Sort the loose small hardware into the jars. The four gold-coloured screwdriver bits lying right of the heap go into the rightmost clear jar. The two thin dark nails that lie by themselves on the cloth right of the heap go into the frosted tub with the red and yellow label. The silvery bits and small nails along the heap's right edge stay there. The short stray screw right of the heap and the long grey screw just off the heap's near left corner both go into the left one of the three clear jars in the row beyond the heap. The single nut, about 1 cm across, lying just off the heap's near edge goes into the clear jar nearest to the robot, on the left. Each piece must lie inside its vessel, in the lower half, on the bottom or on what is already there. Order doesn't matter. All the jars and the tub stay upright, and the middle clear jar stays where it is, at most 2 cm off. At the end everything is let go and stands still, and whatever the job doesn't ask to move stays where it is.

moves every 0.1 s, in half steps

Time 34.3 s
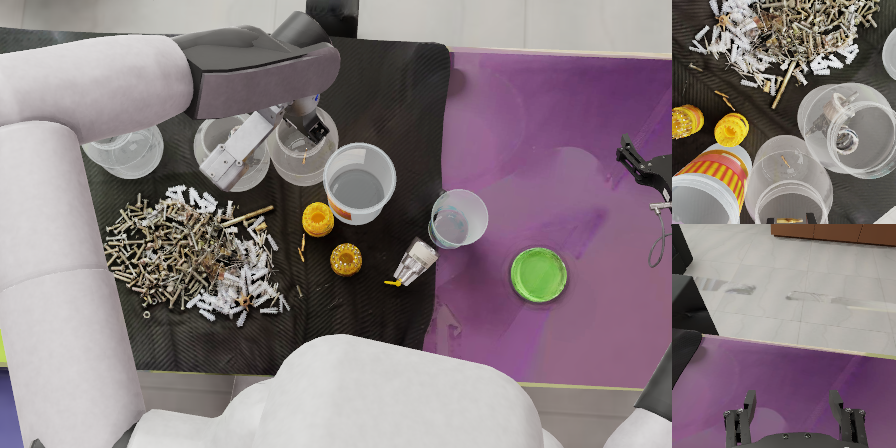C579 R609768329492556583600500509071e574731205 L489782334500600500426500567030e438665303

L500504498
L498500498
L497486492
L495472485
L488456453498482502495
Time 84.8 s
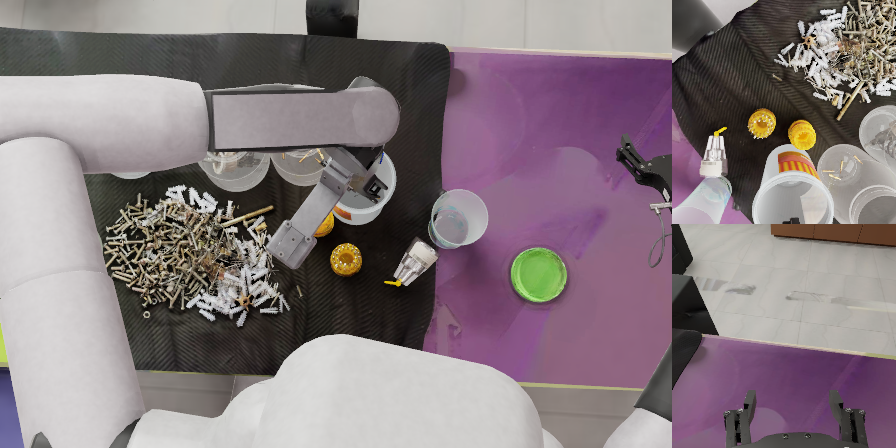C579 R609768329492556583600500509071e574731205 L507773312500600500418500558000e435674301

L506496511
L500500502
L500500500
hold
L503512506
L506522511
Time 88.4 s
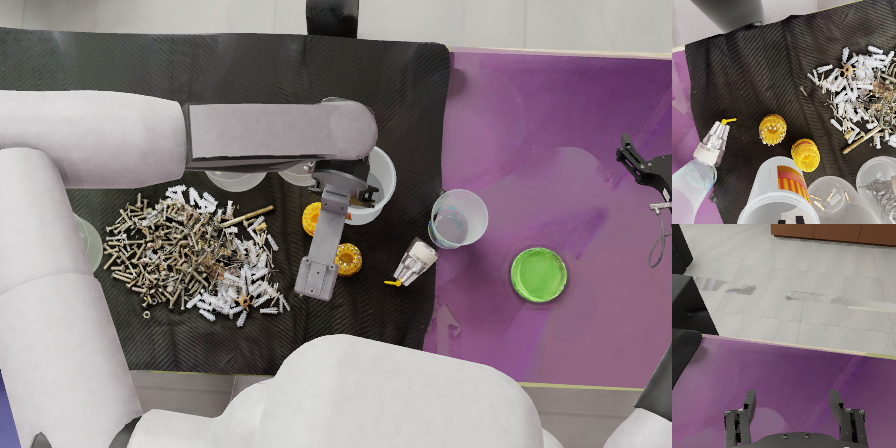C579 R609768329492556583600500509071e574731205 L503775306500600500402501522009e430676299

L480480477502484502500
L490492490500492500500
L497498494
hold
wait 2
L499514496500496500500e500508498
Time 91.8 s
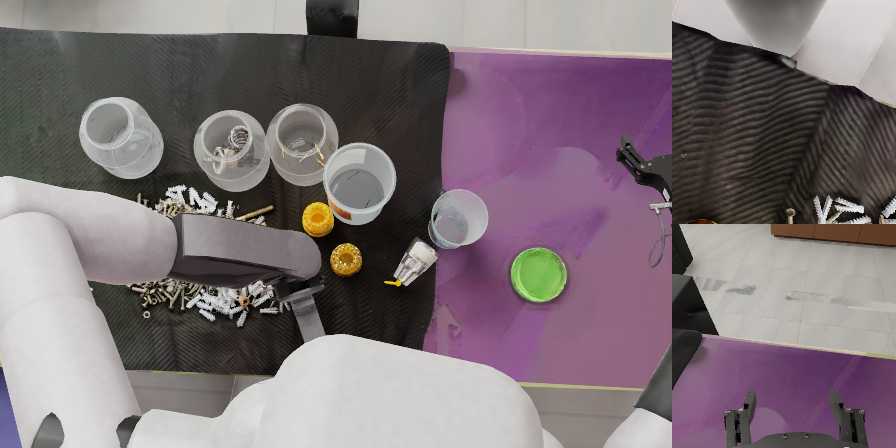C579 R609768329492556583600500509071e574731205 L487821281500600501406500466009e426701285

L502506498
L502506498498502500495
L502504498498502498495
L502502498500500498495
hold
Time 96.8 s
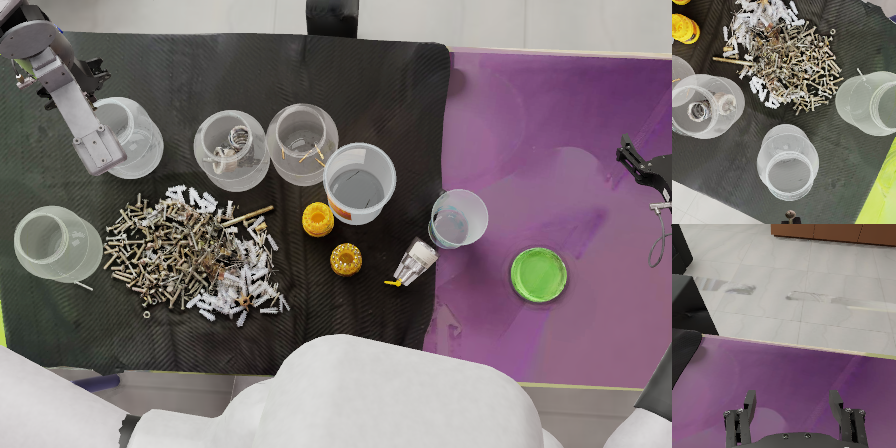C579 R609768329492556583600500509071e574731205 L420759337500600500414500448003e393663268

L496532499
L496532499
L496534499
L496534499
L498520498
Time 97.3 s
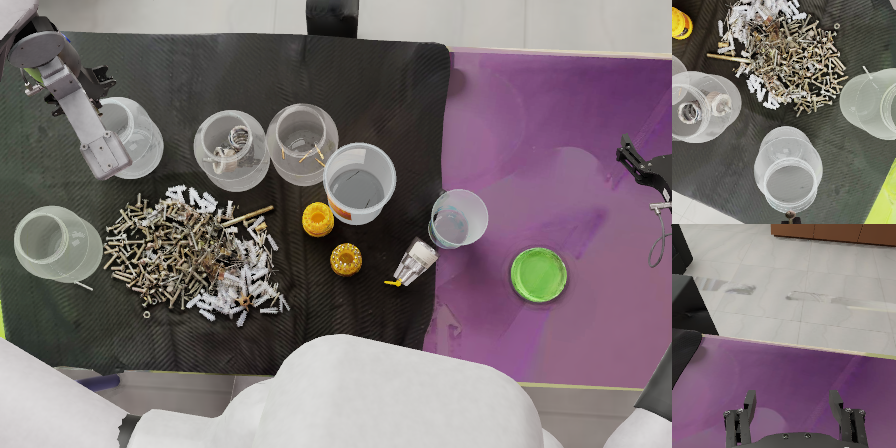C579 R609768329492556583600500509071e574731205 L420767337500600500414500448003e394664271

L498520498
L496528501
L496534499
L496532499
L496532499
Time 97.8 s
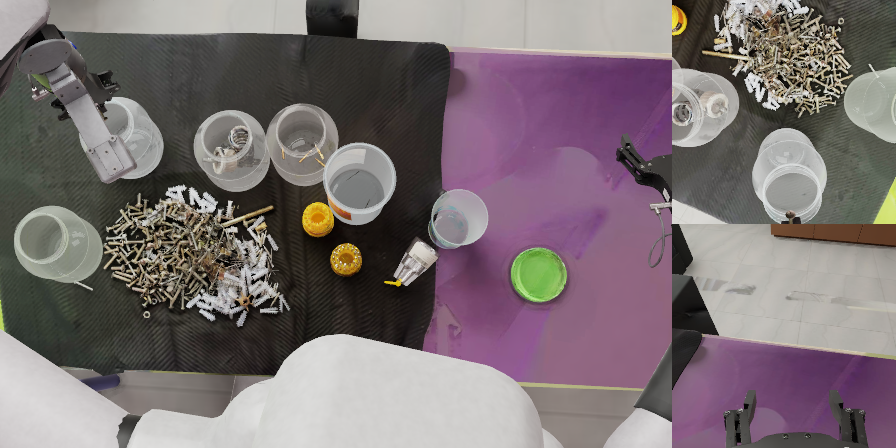C579 R609768329492556583600500509071e574731205 L420772338500600500414500448003e396666272

L496534499
L495534497
L495532497
L496520499
L496520499
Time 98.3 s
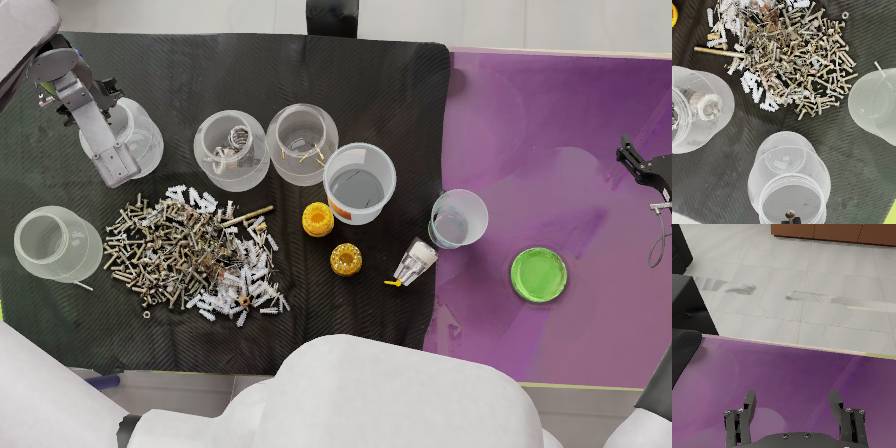C579 R609768329492556583600500509071e574731205 L419779338500600500414500448003e398668275

L498528500
L497534496
L497530496
L495522497
L496518499
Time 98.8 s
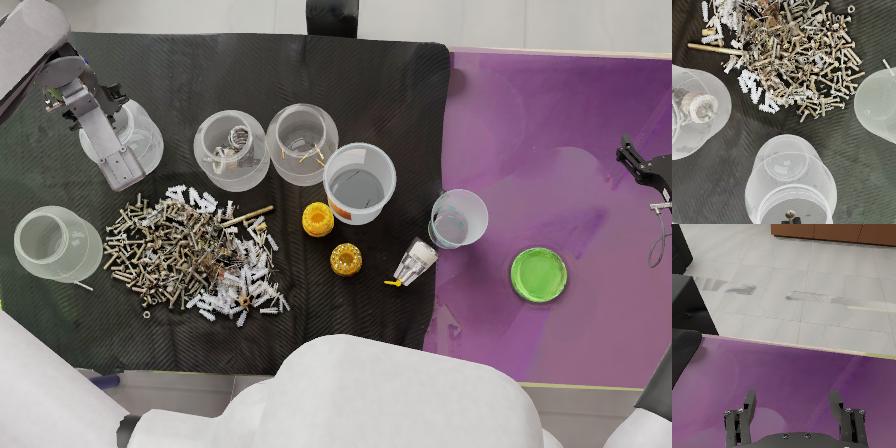C579 R609768329492556583600500509071e574731205 L419785338500600500414500448003e400671277

L496514499500500500514
L498512498500500500509
L497506496500500500505
L498500498
L499476494
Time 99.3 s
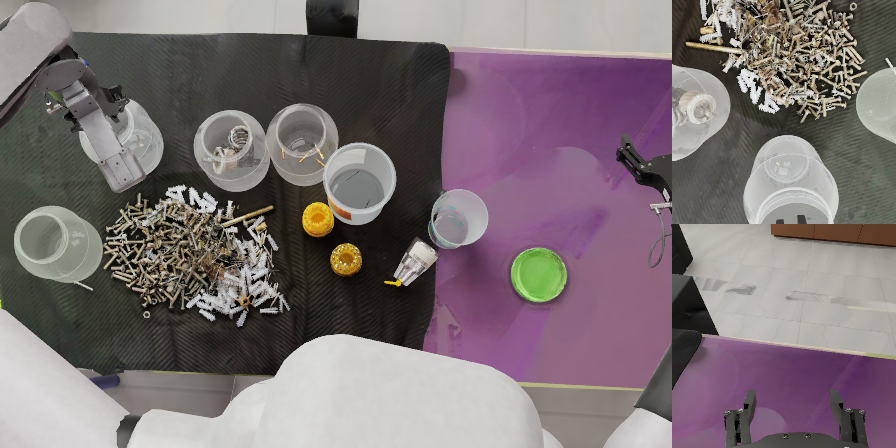C579 R609768329492556583600500509071e574731205 L419786338500600500414500448012e399671276

L500454490
L510448476502494502516
L519452458504492501516
L530448430506490501510
L534440415507488503500
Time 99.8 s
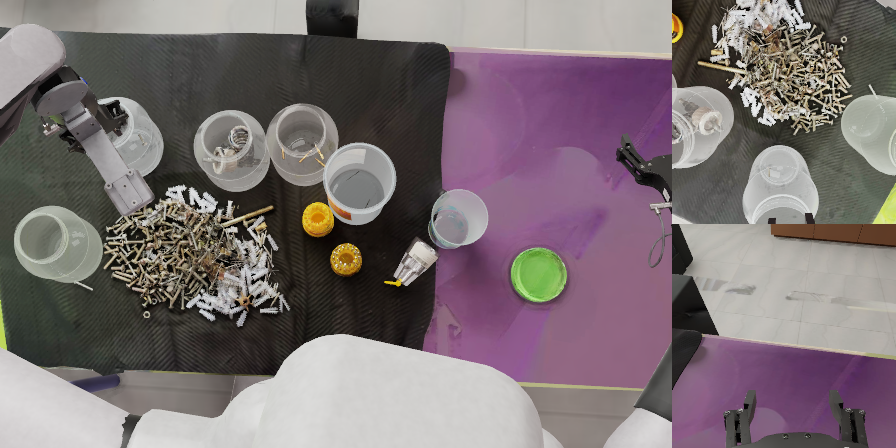C579 R609768329492556583600500509071e574731205 L422775329498600503418500443027e392665266

L540438406505488503500
L541438408507488503500
L541438408506488501500
L538438406507488503500
L537442412507488503500
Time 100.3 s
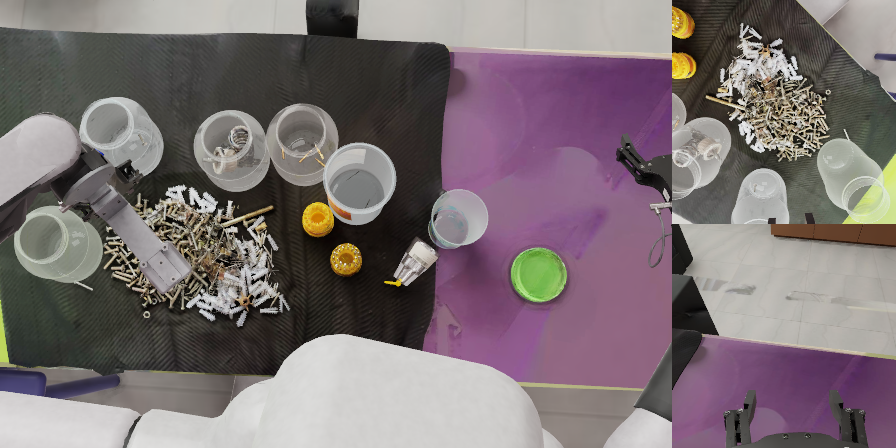C579 R609768329492556583600500509071e574731205 L432758302493599507426500433028e385660244

L536446416505488503500
L520468454502494502500
L510490486
hold
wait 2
L498506500e500500500
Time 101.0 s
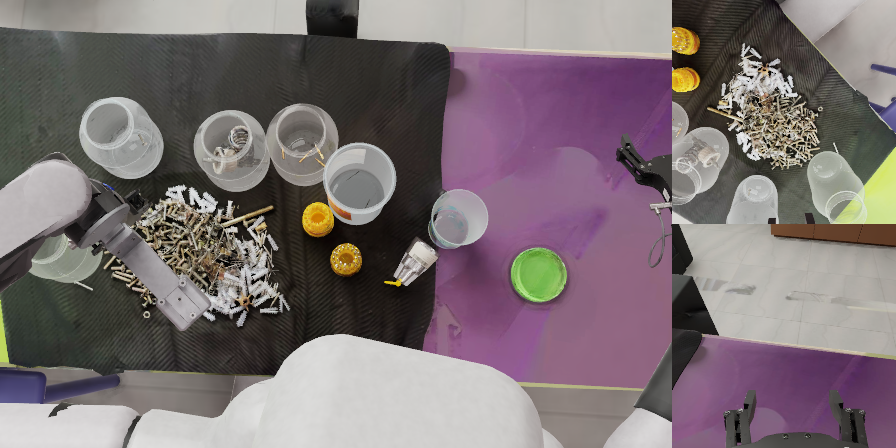C579 R609768329492556583600500509071e574731205 L436752294492599509428500430028e384659238

L494524503500496498500e501500508
L489552506497494496500e501502520
L478580502495492497500e504504532
L469604495495492497500e505508538
L457622485494492499500e506514544
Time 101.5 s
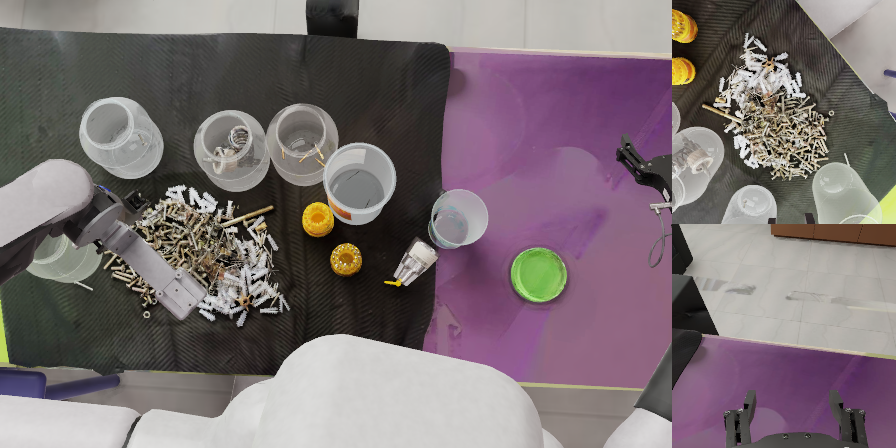C579 R609768329492556583600500509071e574731205 L432770296496600509432503427028e385660244

L444632471494494501500e508520545
L436636458497496505500e510526543
L428632446497498507500e511532541
L428624436495502507500e512536536
L427610432497506507500e511536530
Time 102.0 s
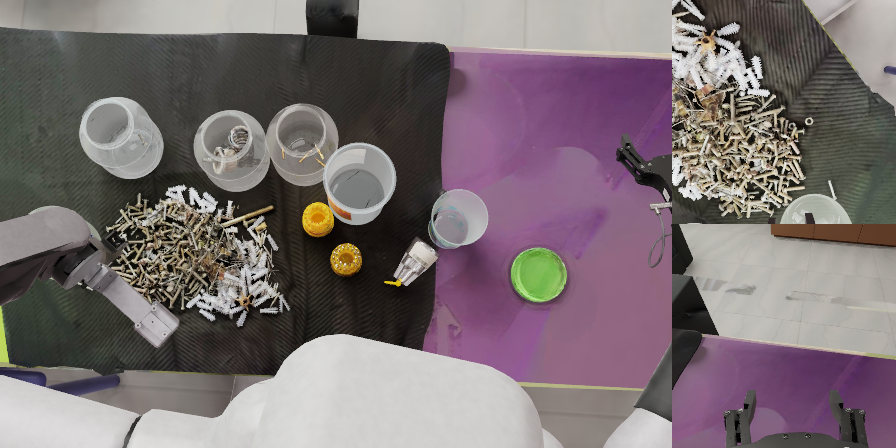C579 R609768329492556583600500509071e574731205 L418799289494599509434502425028e387666253

L435594432499508504500e512536524
L442574437497508505500e511532518
L456552449497508505500e508526513
L474530468499506504500e505516507
L487514484e502508502
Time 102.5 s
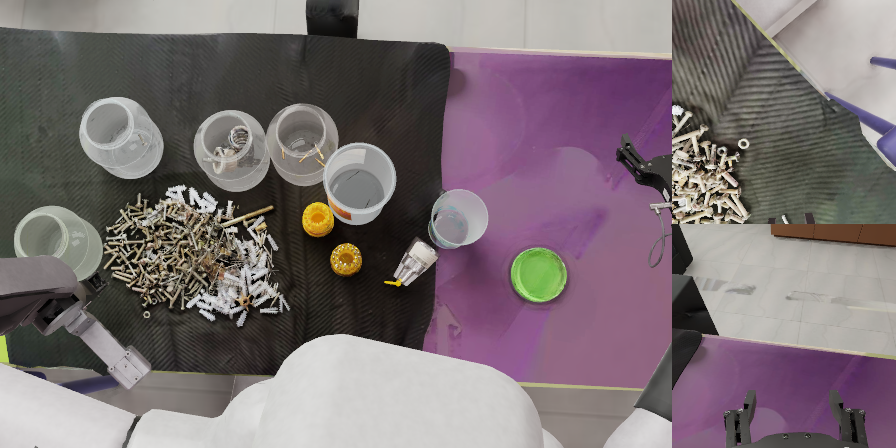C579 R609768329492556583600500509071e574731205 L406815276492599509429500430028e389673257

L497504494
hold
hold
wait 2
L496506503
L495508505
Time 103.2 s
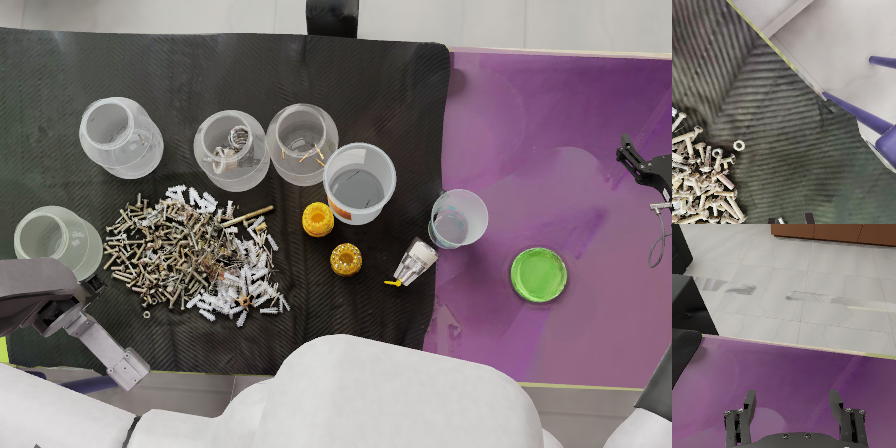C579 R609768329492556583600500509071e574731205 L406816276491599509428500430028e389673257

L493508507
L495508507
L495508507
L497508505
L495508505
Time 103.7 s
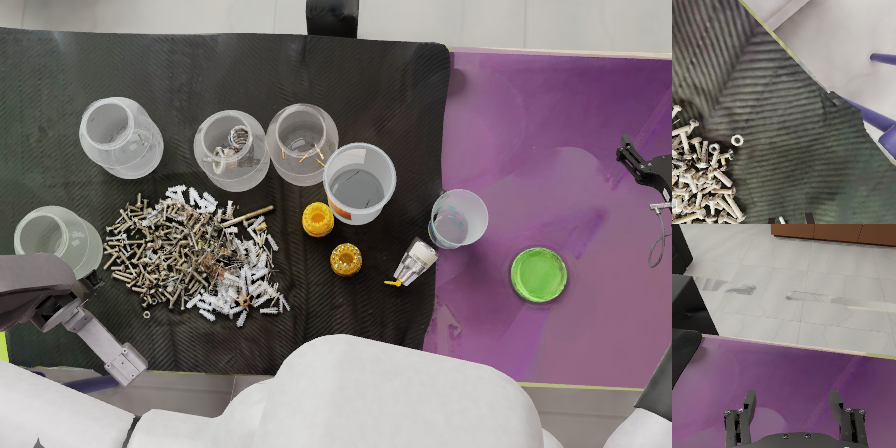C579 R609768329492556583600500509071e574731205 L405818278491599509428500430028e390674258

L497508505
L497506505
L498506502
L496508503
L498510502
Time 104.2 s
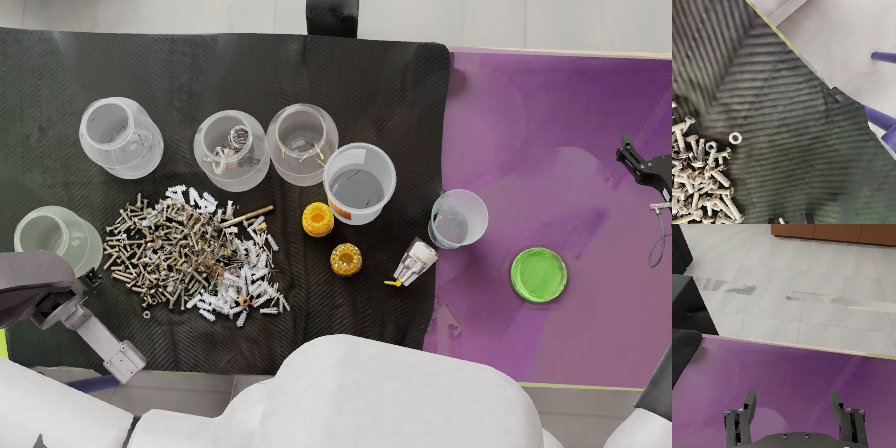C579 R609768329492556583600500509071e574731205 L404819279491599509428500430028e391676259

L498508502
L500508500
L500508500
L500506500500500500495
L498502500500500500495
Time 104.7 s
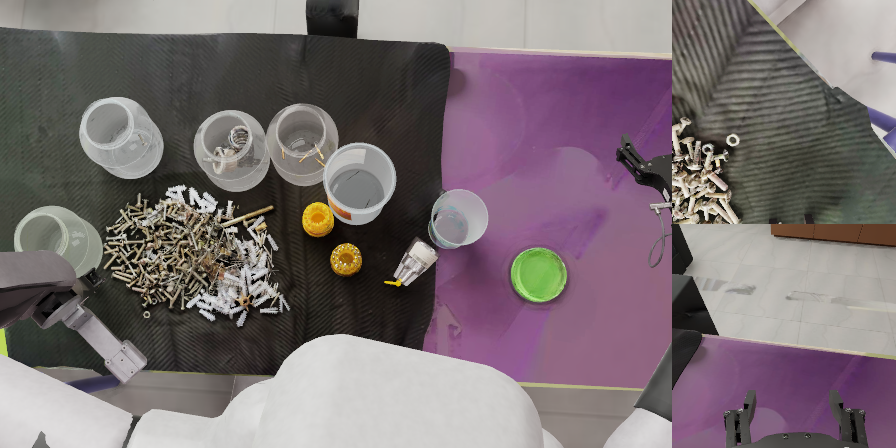C579 R609768329492556583600500509071e574731205 L404821279491599509429500430026e391677260

L500502502500500500495
L500502502500500498495
L502502502500500498495
L502500502502500500495
L500500502500500500495
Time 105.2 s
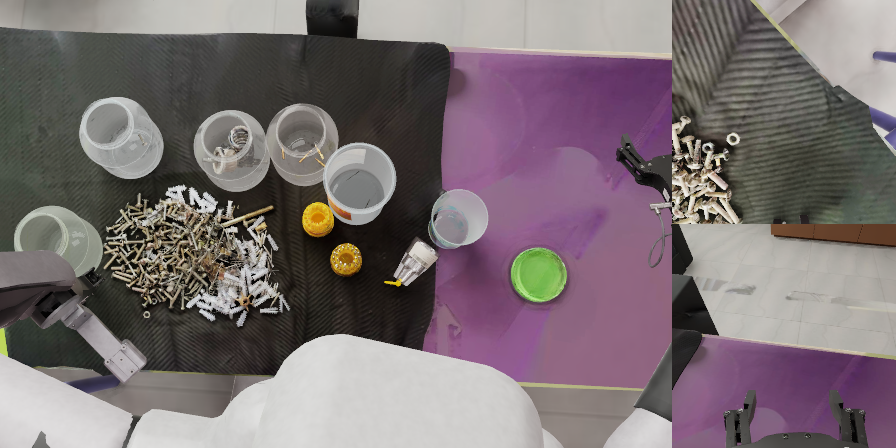C579 R609768329492556583600500509071e574731205 L404821279491599509429500430016e391677260

L502500500500500500495
hold
hold
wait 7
L500502500
L500506500
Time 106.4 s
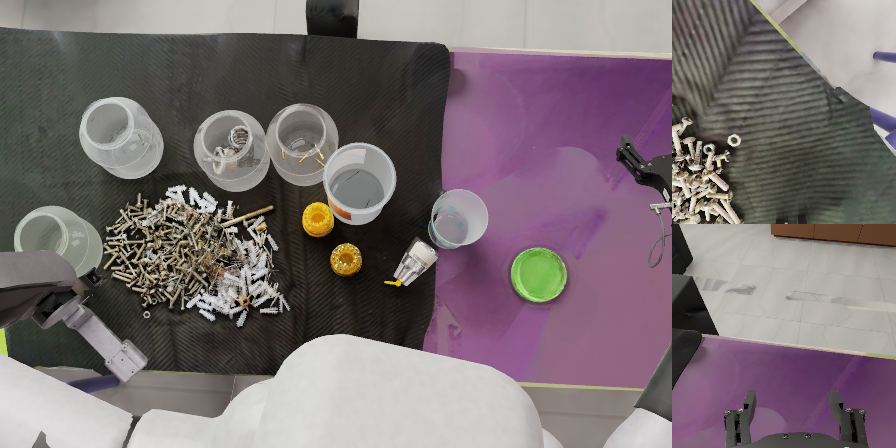C579 R609768329492556583600500509071e574731205 L404821279491599509429500430013e391677260

L498506500500500500495
L498504498500500500495
L498502500500500500495
L498502498500500500495
hold
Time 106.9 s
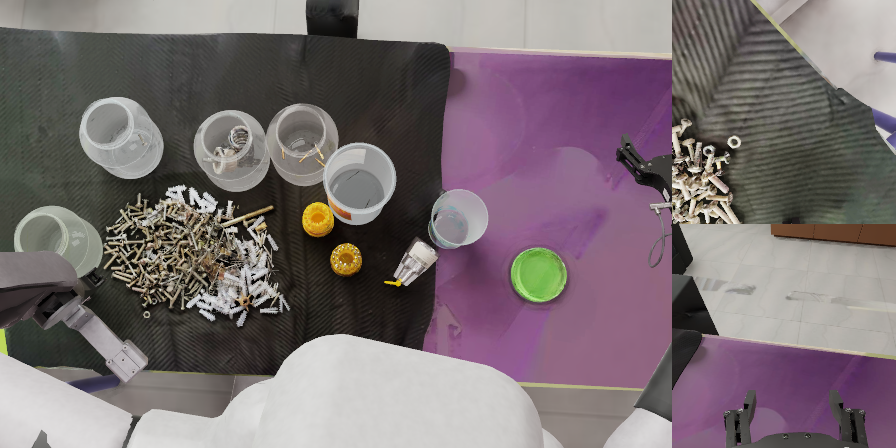C579 R609768329492556583600500509071e574731205 L404822279492599509429501430000e392678260

hold
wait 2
L501502496
L505502493
L510502486
L517502479
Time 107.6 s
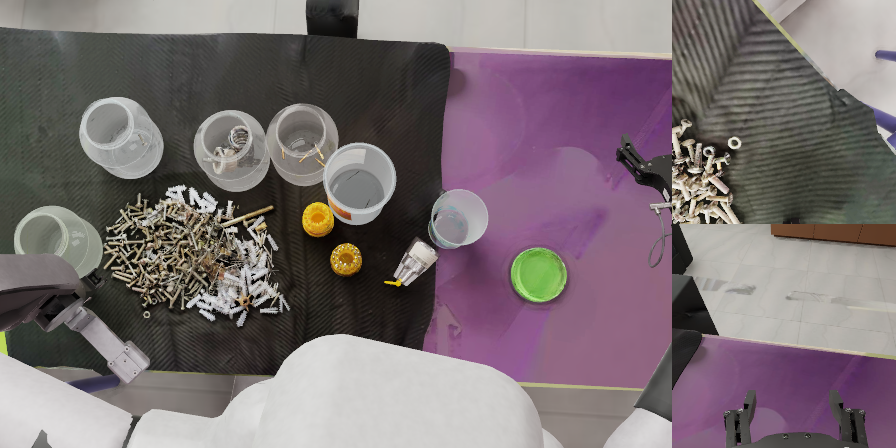C579 R609768329492556583600500509071e574731205 L404822279491599510429501430000e392678260

L522502474
L523502472
L516502477
L511502484
L510500488
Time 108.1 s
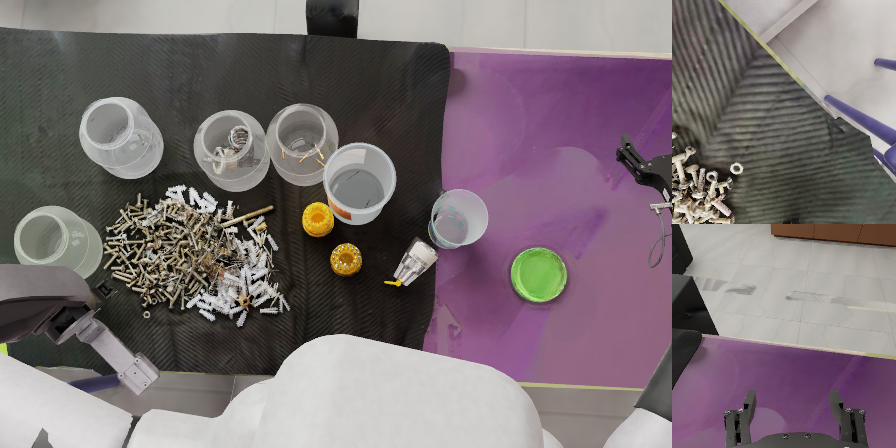C579 R609768329492556583600500509071e574731205 L408822275492599510429501430000e392678260

L512500486
L506500491
L503500493
L498498498
L494494503
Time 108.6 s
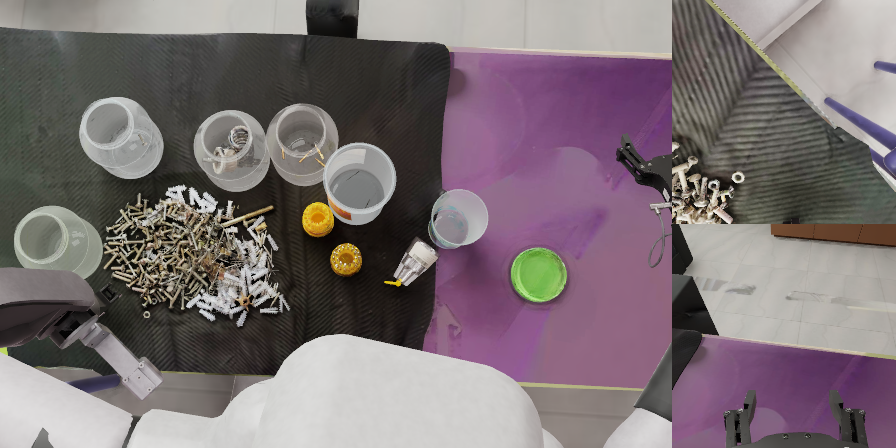C579 R609768329492556583600500509071e574731205 L409822273492599509429501430000e392678260

L491488506
L491482508
L492474510490500490510
L494466511480500481510
L485476521490498490507
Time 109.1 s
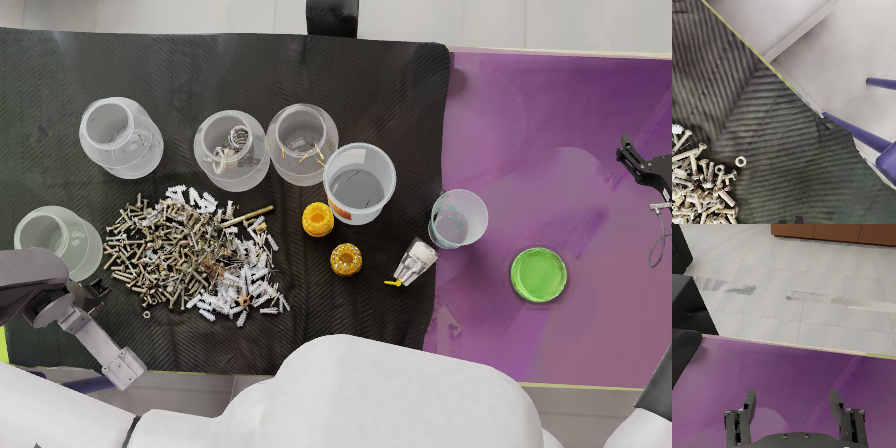C579 R609768329492556583600500509071e574731205 L408816274500600500428500430008e390673258

L489490516
L496498503
hold
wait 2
L497504505500500502500
L497508505503498504500
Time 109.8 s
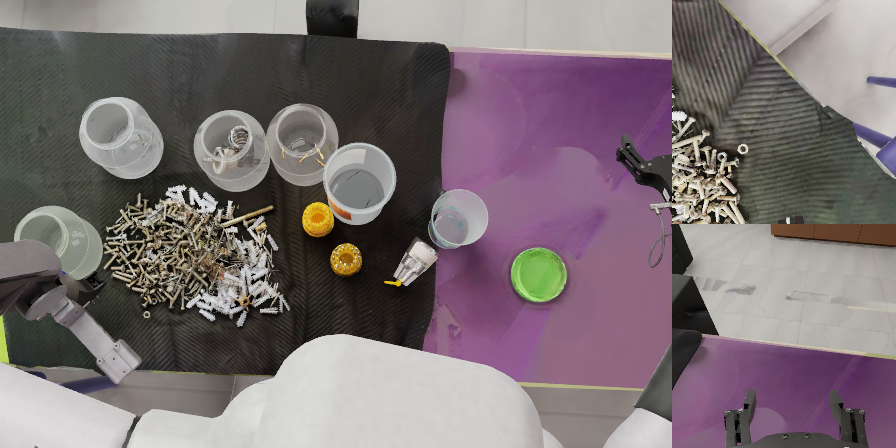C579 R609768329492556583600500509071e574731205 L407816276499600501429500430009e389673258

L497512505
L498512502502498502500
L496510503
L498508500500498502500
L498508500501498504500
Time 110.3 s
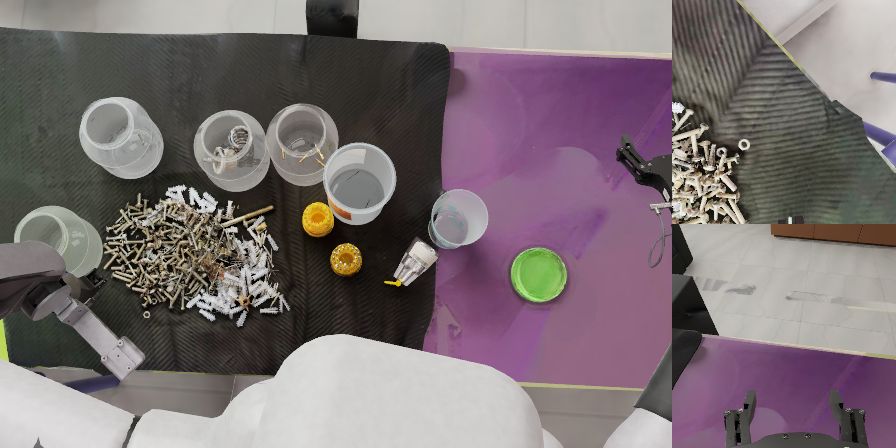C579 R609768329492556583600500509071e574731205 L406818277498600503430501428009e390674259

L498510502
L500508500502500502500
L500508500
L502510498
L500510498
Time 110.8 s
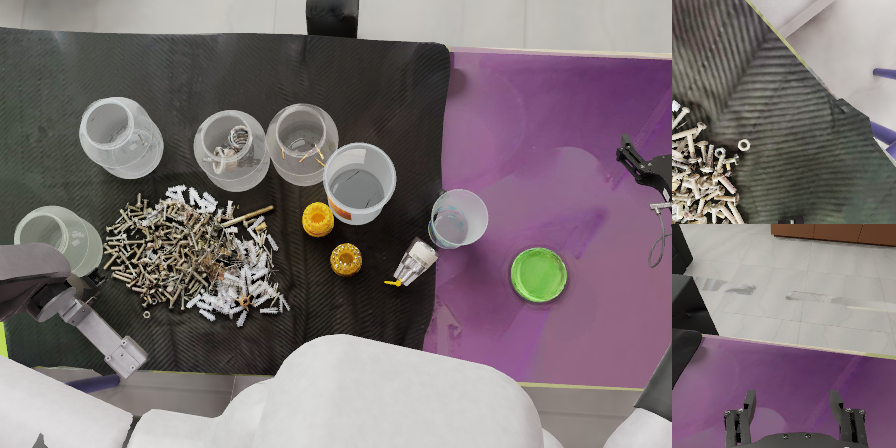C579 R609768329492556583600500509071e574731205 L406820278496600504431501428009e391676260

L500510498
L500506498
L502506498
L501508496
L501506496
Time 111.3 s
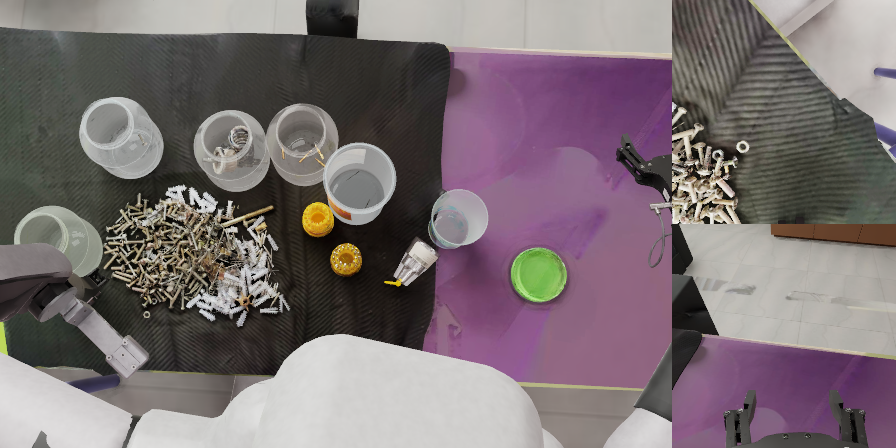C579 R609768329492556583600500509071e574731205 L406822278496600504431501428008e392677261

L499502496
L499502496
L500502498
L502502498
L501502496
L500502498
L500502498
L499504496
L502504498
L502504498498500500495
L502504498498500500495
hold
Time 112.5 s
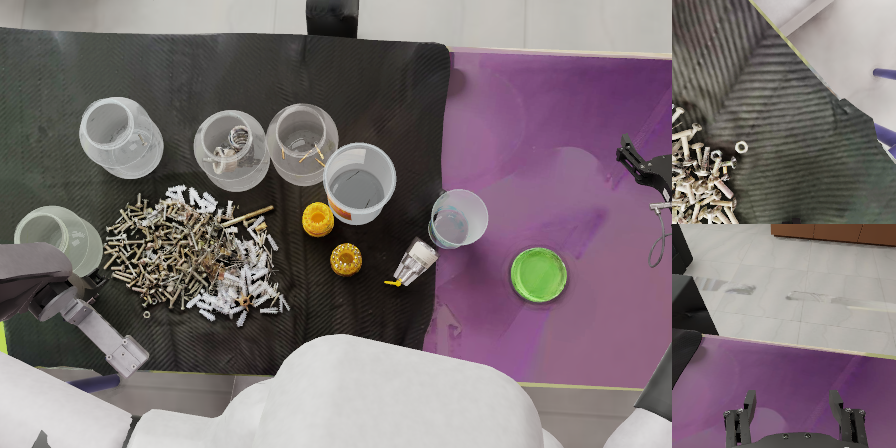C579 R609768329492556583600500509071e574731205 L406822278496600504431500428002e392678261

hold
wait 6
L514484487
L526468475
L533460482
L533462490500504500500
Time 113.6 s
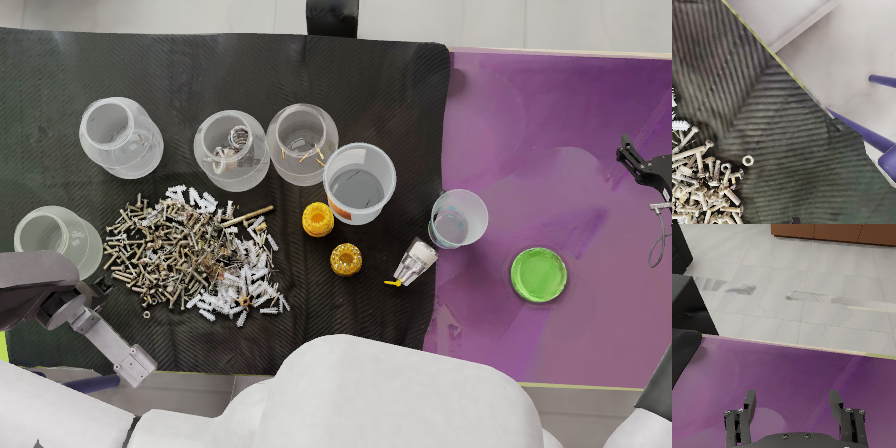C579 R609768329492556583600500509071e574731205 L411816274496600503430499428002e390673258

L546442520500506498500
L560422542500508498500
L555420568503508495500
L539430570501506496500
L515432585502508498500
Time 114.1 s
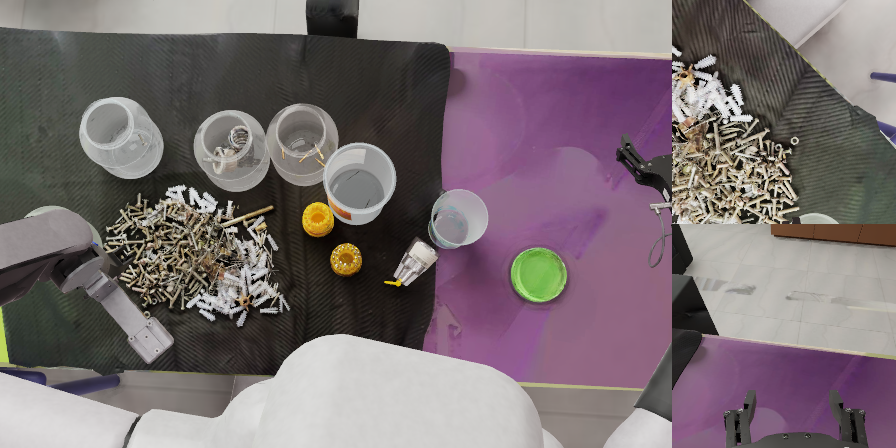C579 R609768329492556583600500509071e574731205 L420801283497600501426499433002e387667254

L509430598502508498508
L501430608504508499500
L497430610504508499500
L496430606502508498500
L497430608502508498500
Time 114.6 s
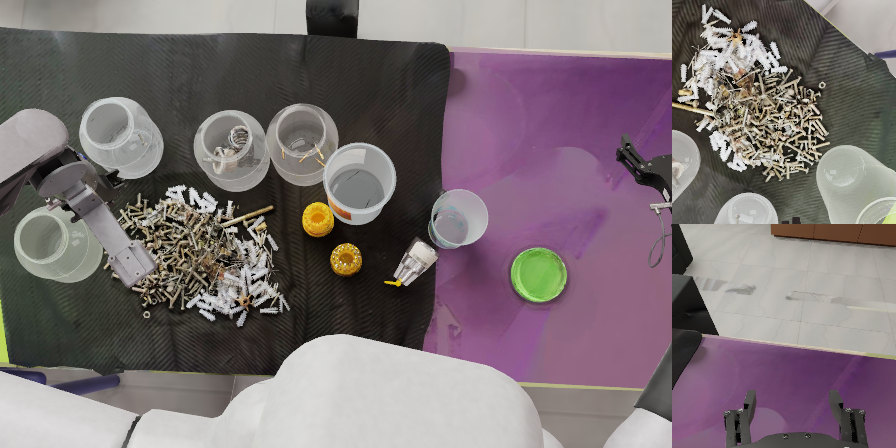C579 R609768329492556583600500509071e574731205 L421782309499600500420499440002e388665257

L495430609502508500500
L496430606502508500500
L496440592502508500500
L495450576502506500500
L496462558
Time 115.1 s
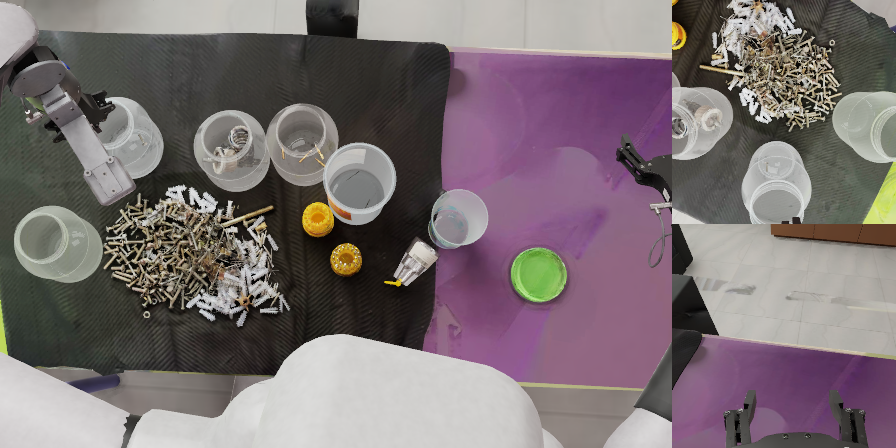C579 R609768329492556583600500509071e574731205 L420767331500600499416500445002e391665265

L498468549502504500500
L499482527
L500494512
hold
hold
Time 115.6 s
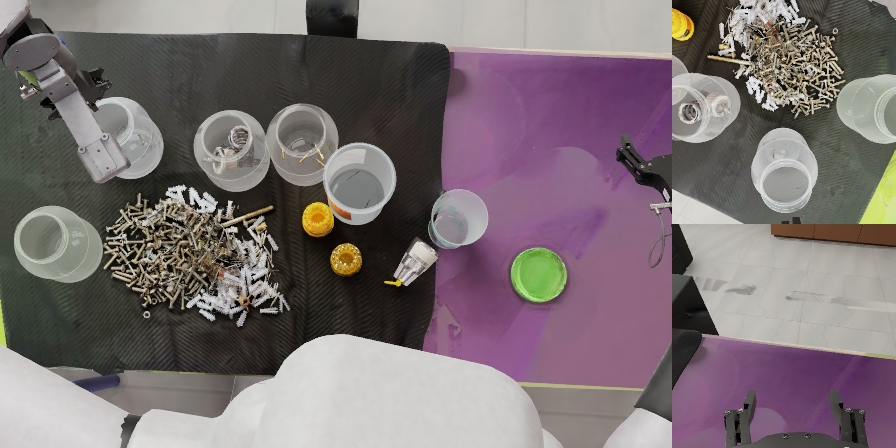C579 R609768329492556583600500509071e574731205 L419764336500600500415500447002e393665268

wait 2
L502512498
L502524498
L499530496
L500532498
L502532498
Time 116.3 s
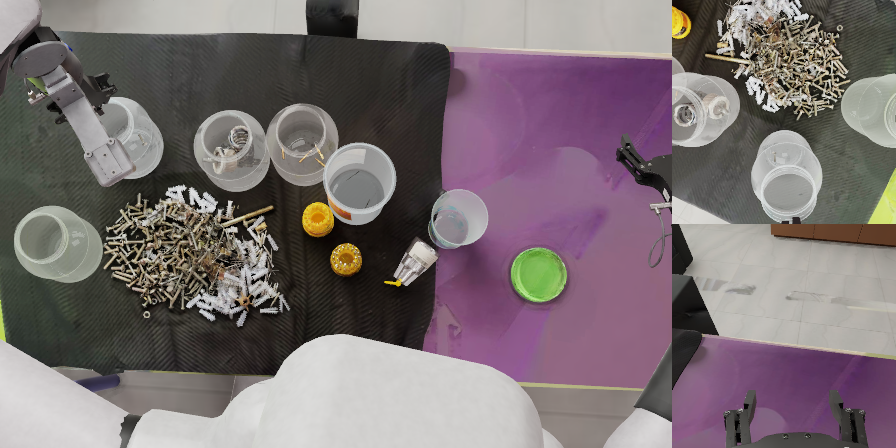C579 R609768329492556583600500509071e574731205 L420770336500600500415500447002e394666269

L501532496
L499532496
L499532496
L500520498
L500520498
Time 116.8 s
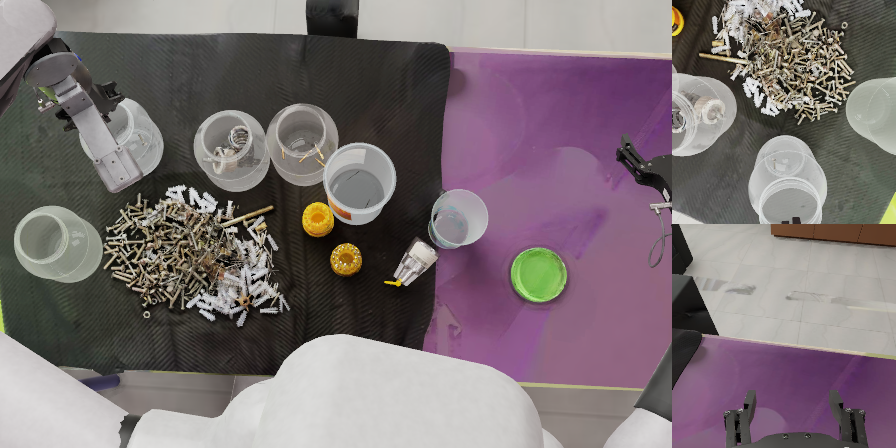C579 R609768329492556583600500509071e574731205 L421776336500600500415500447002e395669272

L500526500
L499532496
L497532496
L497532496
L497528496
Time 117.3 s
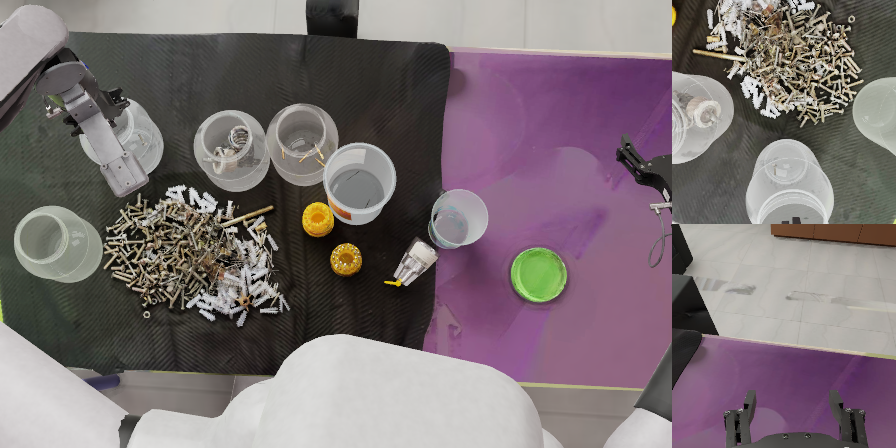C579 R609768329492556583600500509071e574731205 L421783335500600500415500447002e397671274

L500522498
L500518498
L500514498500498500514
L498510498500498500507
L498504498
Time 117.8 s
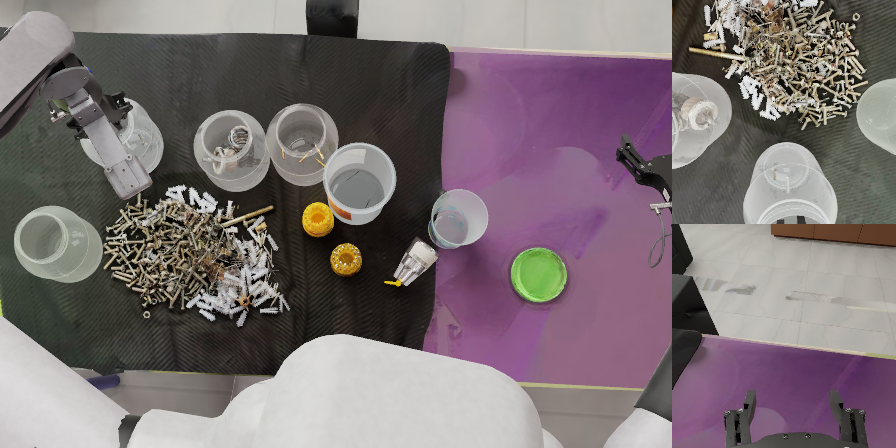C579 R609768329492556583600500509071e574731205 L421787335500600500416500446010e398672274

L498500498
L499476494
L500452490
L504446475502504500507
L507450458502508500507
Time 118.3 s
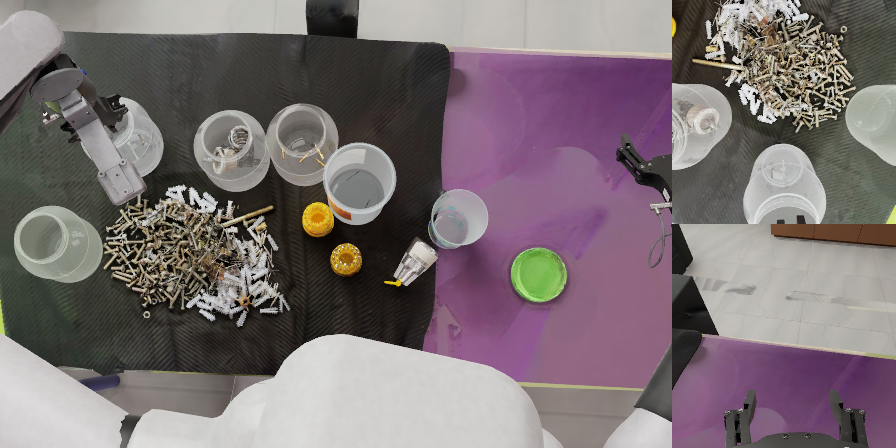C579 R609768329492556583600500509071e574731205 L421779331500600500415500448013e394669270

L507458446500508500505
L507464448502506500500
L503480469
L501492492
hold
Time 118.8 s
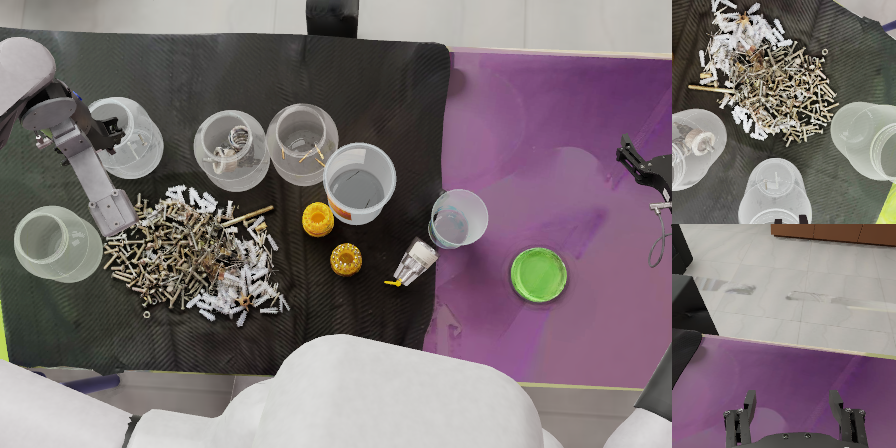C579 R609768329492556583600500509071e574731205 L422773323500600500413500451015e390665262

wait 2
L501512492e500502500
L504550465498498502500e502508502
L509596421494494503500e503518504
L513628380492496503500e505528503
L512640348492498503500e504534499
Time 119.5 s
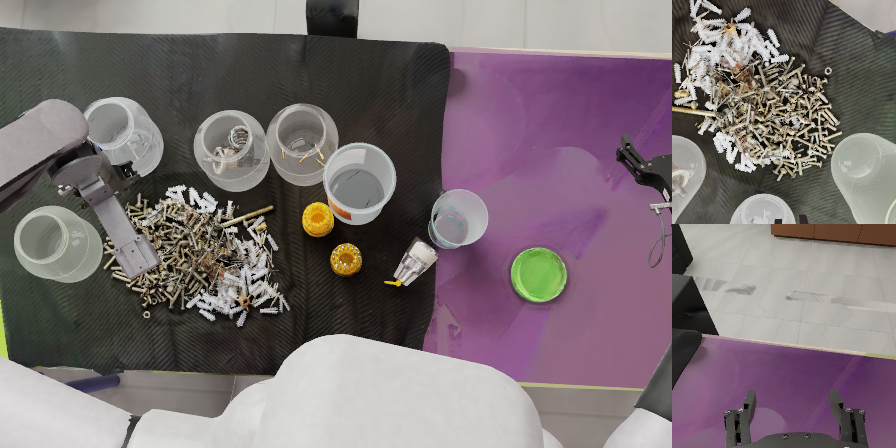C579 R609768329492556583600500509071e574731205 L424792308498600501415499448015e390669262

L514634327494502501500e506536497
L515614319496506499500e505536495
L517586329495506497500e503532491
L516556359495506497500e503526491
L512530407497504496500e501516494
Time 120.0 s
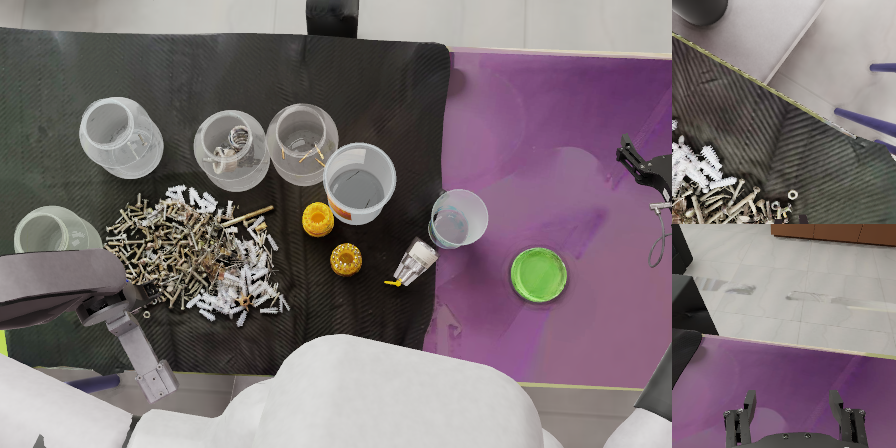C579 R609768329492556583600500509071e574731205 L427815272500600501413500451015e391676261

L507512456e502508498
L502504487
L504500497
hold
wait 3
L500506500
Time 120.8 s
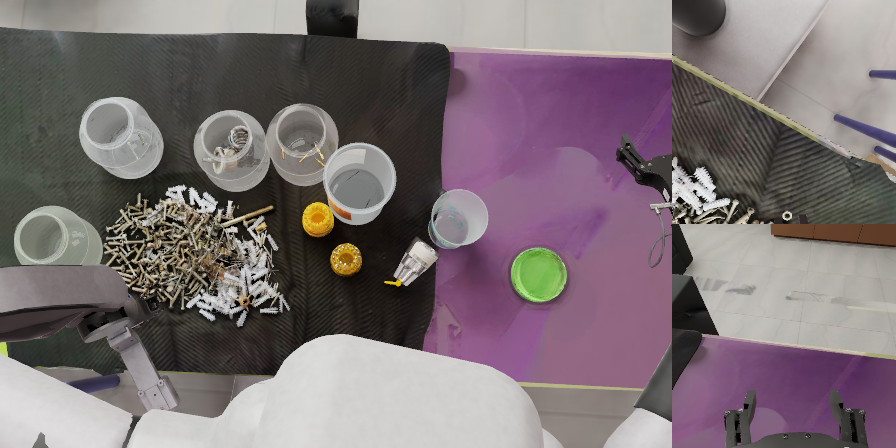C579 R609768329492556583600500509071e574731205 L428815269500600500413500451015e391677260

L502510500
L500512500
L500512500
L500512500
L500510500
